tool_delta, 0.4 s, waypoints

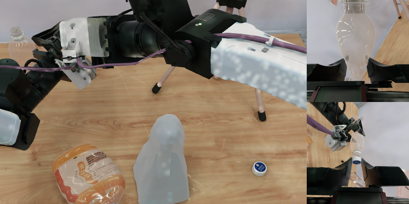R -81 418 514, -72 46 52, -6 -79 61, 29. L -179 484 603, 56 -23 80, 48 87 -9, 58. Camera 707, 0 76 65, 100 0 0

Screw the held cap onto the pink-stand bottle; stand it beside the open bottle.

R501503511499500501471 L500499500500500501459
